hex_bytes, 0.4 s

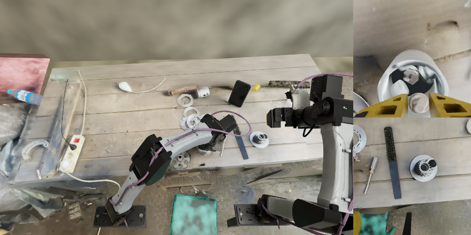R 376 587 356, 0 89 46, 100 0 1, 94. L 129 823 364, 4 98 21, 98 0 -18, 17. Camera 898, -1 85 53, 100 1 0

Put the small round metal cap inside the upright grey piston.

8008008008008008000007F17F0843800800800FFF
